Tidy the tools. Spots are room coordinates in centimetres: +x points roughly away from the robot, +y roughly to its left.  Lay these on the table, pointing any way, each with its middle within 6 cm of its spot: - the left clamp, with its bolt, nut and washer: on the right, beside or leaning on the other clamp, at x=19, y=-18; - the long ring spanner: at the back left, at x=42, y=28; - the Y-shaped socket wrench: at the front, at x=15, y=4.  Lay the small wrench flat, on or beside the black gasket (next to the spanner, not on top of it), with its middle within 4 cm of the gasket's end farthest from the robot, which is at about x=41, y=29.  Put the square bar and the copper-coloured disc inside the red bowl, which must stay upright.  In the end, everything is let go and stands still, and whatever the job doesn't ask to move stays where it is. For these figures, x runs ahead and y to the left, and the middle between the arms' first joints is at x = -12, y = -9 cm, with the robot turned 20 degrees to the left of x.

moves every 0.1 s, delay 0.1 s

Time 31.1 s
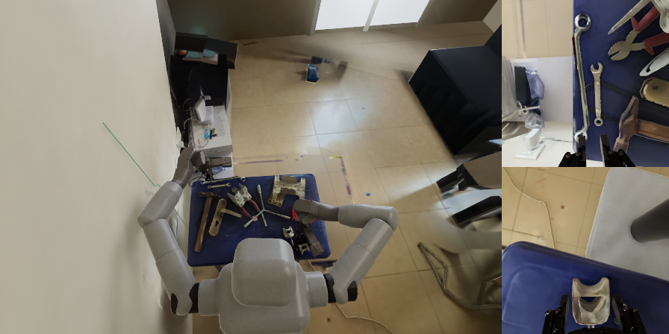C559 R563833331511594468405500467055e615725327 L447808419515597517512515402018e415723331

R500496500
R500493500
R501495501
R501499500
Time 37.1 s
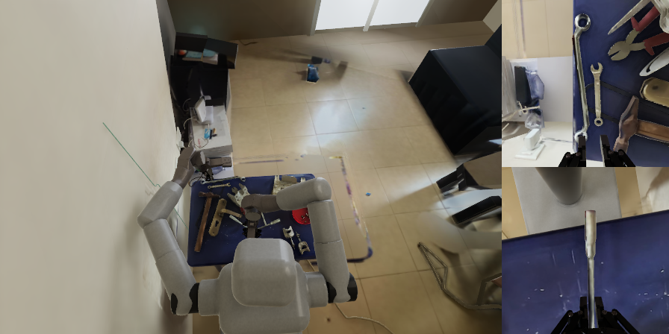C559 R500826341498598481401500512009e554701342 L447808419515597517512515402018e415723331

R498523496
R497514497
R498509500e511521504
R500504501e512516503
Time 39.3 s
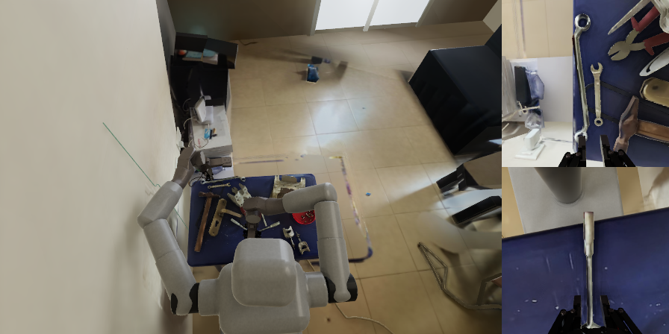C559 R500833340497598479401500513024e565718346 L447808419515597517512515402018e415723331

R508465515503494500500e520485498
R518460529506488500500e525481496
R525478543508483502500
R531497551509479501500
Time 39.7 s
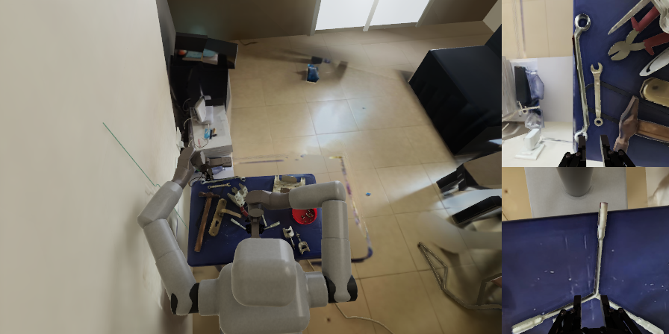C559 R505821347499599484400499500024e571713345 L447808419515597517512515402018e415723331

R531510544507483500500
R525512535506488500500e514513500
R517511522503492500500e512514500
R510509513501495500500
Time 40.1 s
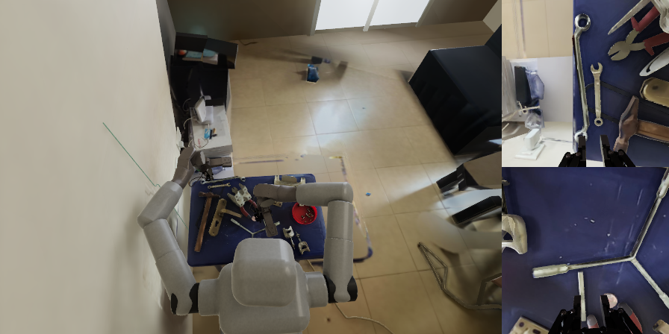C559 R515824364502600495403500476024e576713345 L447808419515597517512515402018e415723331

R504504507501497500500
R501502502
hold
hold
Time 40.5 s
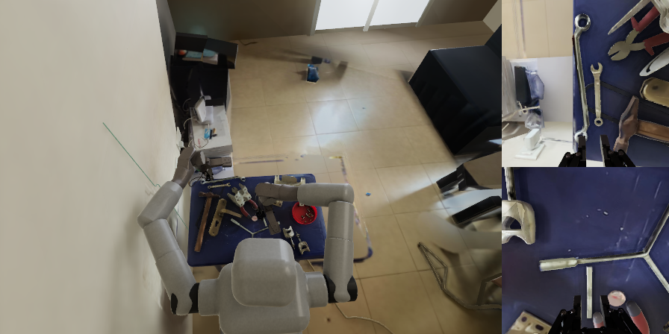C559 R517825367502600496404500473024e577716345 L447808419515597517512515402018e415723331

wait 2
R500509501
R501519503
R501525500
R501525498
R500519498e500518501
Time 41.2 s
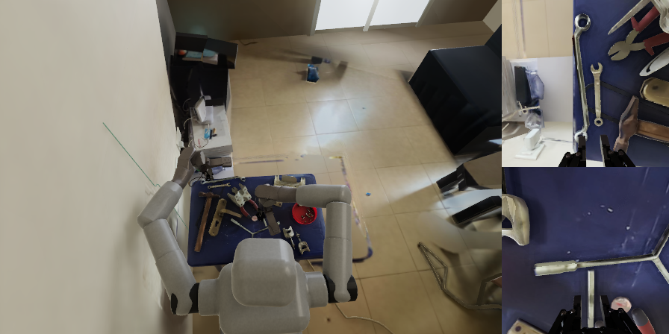C559 R517832368501600496404500472024e576720345 L447808419515597517512515402018e415723331

R500512499e502515500
R499505499499501501477
R500502500500500500477
R500501501500500500488
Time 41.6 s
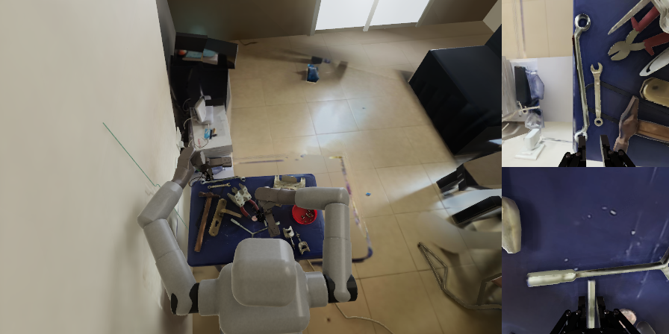C559 R517837367502600495404500472010e576725345 L447808419515597517512515402018e415723331

R500500500500500500494
R500500500500500500494
R500500499500500500494
hold
R500494500
R500488500
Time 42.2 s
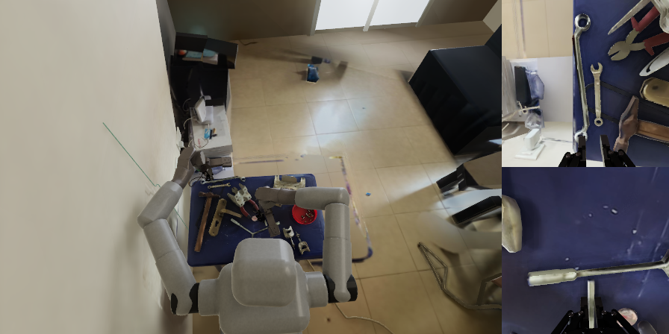C559 R517836367502600495404500472008e576724345 L447808419515597517512515402018e415723331

R503474501500502500494
R507464502500504500494
R524466506501513501494
R540472508501521501494
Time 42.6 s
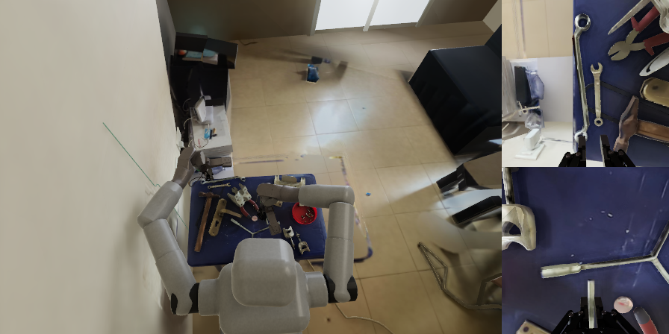C559 R520827367501600494402500478008e581719344 L447808419515597517512515402018e415723331

R552485508501526500494
R553494507501527499494
R554499505500527499494e543504478
R553499506500526500494e542506476
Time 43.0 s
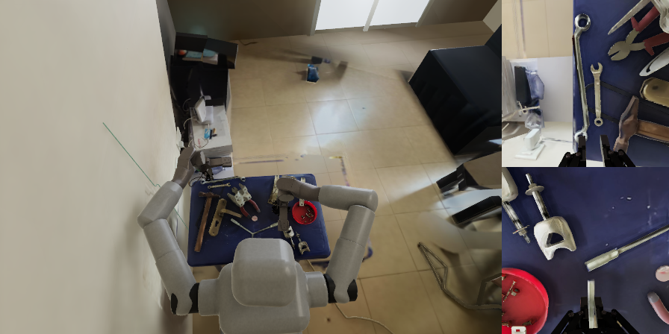C559 R539822370500600496401500514008e598714338 L447808419515597517512515402018e415723331

R551500505499527501494
R551502505499527501494
R542511504500521500494
R531520503500516500494
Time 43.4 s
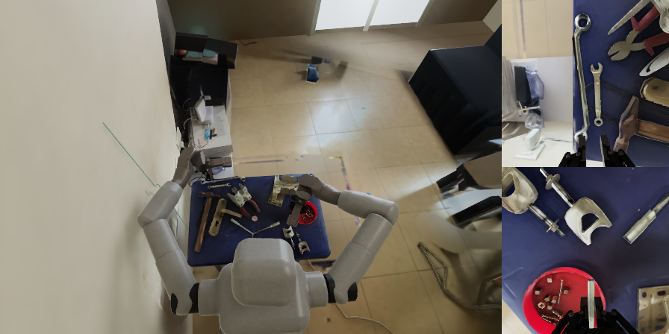C559 R559823372497600496412500548008e611717329 L447808419515597517512515402018e415723331

R516522500500508500494
R508521499500503499494
R502515499e501513500
R501510499e501512499
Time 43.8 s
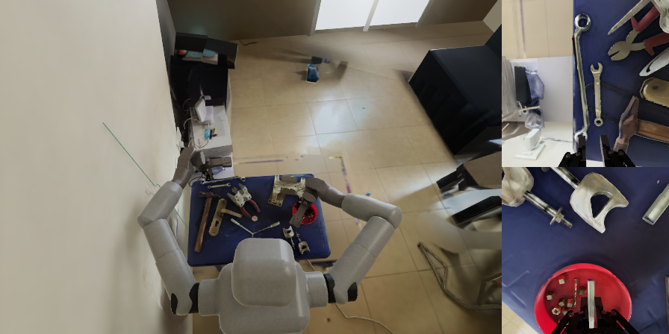C559 R565830373497600497418500557008e614720327 L447808419515597517512515402018e415723331

R499504499
hold
hold
hold
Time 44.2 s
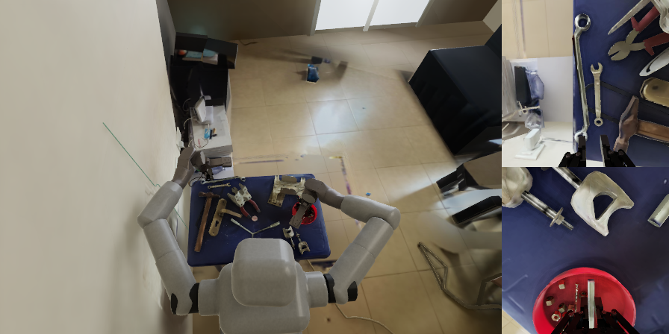C559 R565832373498600496418500557008e614722327 L447808419515597517512515402018e415723331

R500499501500501500514
R500499500500501500510
R500496500500500500507
R500493500
R499494500
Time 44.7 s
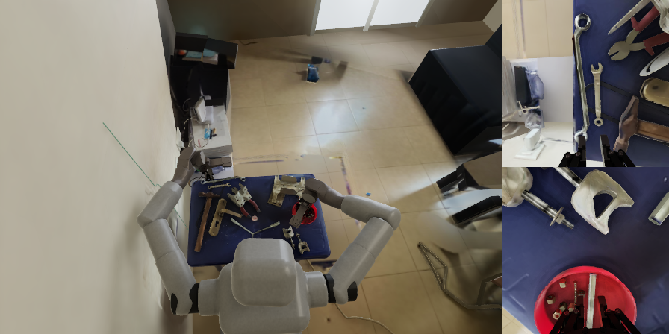C559 R565832373498600496418500557017e614722327 L447808419515597517512515402018e415723331

R499497500
hold
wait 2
R499487500
R499476500
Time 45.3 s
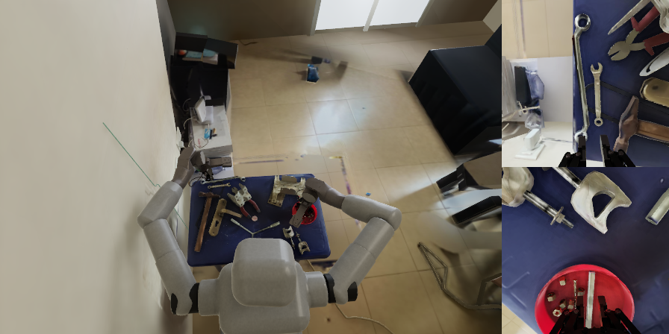C559 R565829372498600496418501557017e614721327 L447808419515597517512515402018e415723331

R484470502500489501521
R470471501501478501521
R461481501501473501514
R460491501501472500500
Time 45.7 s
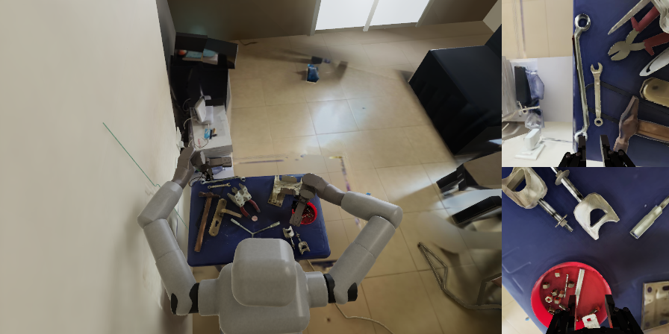C559 R558820372498600495408500540036e613717328 L447808419515597517512515402018e415723331

R460498501501472500500
R459500500501472500500
R460502499500472500500
R459504498500472500500
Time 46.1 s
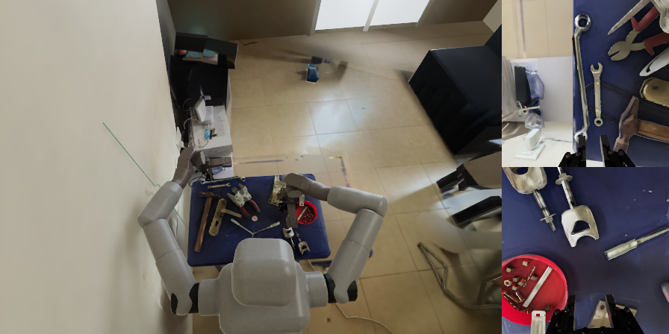C559 R543818372500600496400500500037e602716336 L447808419515597517512515402018e415723331

R460506499501473500500
R459507498500473500500
R459508498500472500500
R459509498500472500500
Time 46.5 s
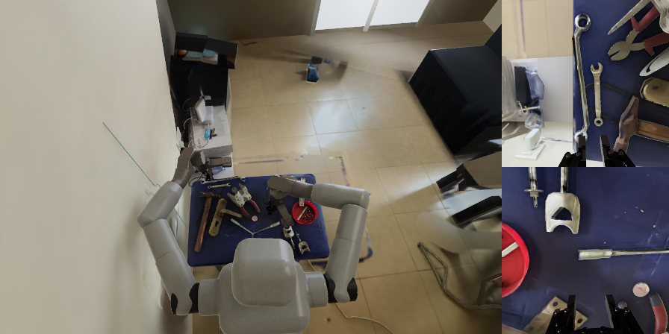C559 R527820372501600497408500461037e589719342 L447808419515597517512515402018e415723331

R459510497500473500500
R458511497500473500500
R464510496499477501500
R470509495499482501500e473507503
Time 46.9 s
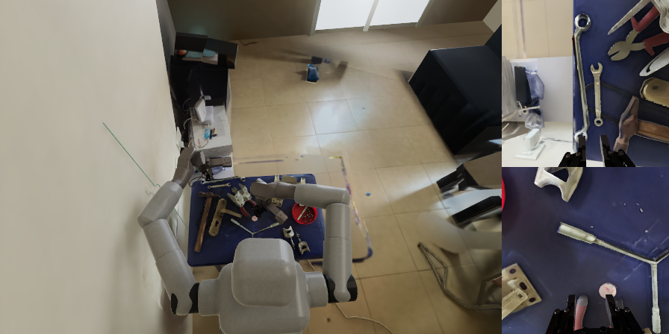C559 R512823372503600499430501429037e576724345 L447808419515597517512515402018e415723331

R480507496499488501500e478497502
R488504499501491499500
R496501502501496499500
R497501499
